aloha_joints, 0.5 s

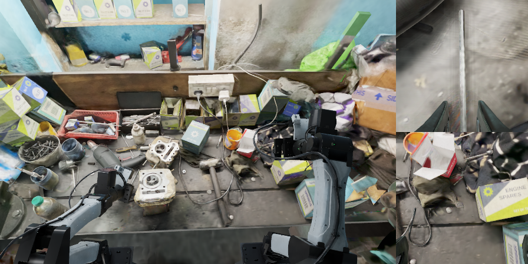R joints -13 77 98 -83 -7 -10, 276 -352 306, 49 1 -87, -1 -100 -1, 98. L joints -7 73 22 -5 9 9, 272 251 15, 53 -22 -82, -33 -94 4, 25. Camera -98 -24 965, 57 -3 -82, -3 -100 1
[-0.124, 1.281, 0.379, -0.080, 0.155, 0.162, 0.25, -0.223, 1.338, 1.708, -1.448, -0.116, -0.180, 1.00]

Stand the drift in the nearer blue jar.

[-0.126, 1.288, 0.371, -0.071, 0.147, 0.160, 0.00, -0.223, 1.338, 1.708, -1.448, -0.116, -0.180, 1.00]
